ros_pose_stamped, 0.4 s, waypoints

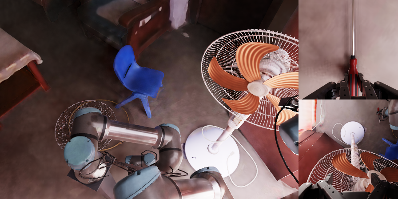R 373 -352 1072, 49 1 -87, -2 100 0, 88. L 242 114 25, 0 0 -100, 35 -94 0, 26. Camera -142 -61 1676, 49 23 -84, 42 -91 0
right_pose: {position: {x: 0.3731, y: -0.3519, z: 1.0715}, orientation: {x: -0.009, y: 0.967, z: 0.005, w: 0.256}}
right_gripper: {position: 0.0876}
left_pose: {position: {x: 0.2419, y: 0.1140, z: 0.0245}, orientation: {x: 0.985, y: 0.175, z: -0.001, w: 0.002}}
left_gripper: {position: 0.0259}

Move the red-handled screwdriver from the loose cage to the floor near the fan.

left_pose: {position: {x: 0.2419, y: 0.1149, z: 0.0231}, orientation: {x: 0.985, y: 0.173, z: -0.002, w: -0.001}}
left_gripper: {position: 0.0050}
